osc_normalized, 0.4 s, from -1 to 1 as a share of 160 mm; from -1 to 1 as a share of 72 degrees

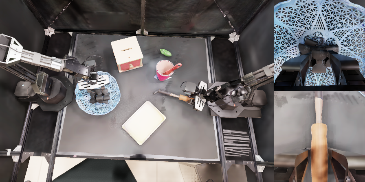R -7 -267 24, 11 42 -90, 96 -27 0, 29. L 17 229 56, -1 -1 -100, 26 -97 1, 32. Camera -298 9 964, 33 1 -94, 4 -100 0

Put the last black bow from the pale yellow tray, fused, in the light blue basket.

[0.001, -0.001, -0.004, 0.000, 0.000, 0.000, 1.00, 0.001, -0.002, 0.000, 0.000, 0.000, 0.000, 0.39]
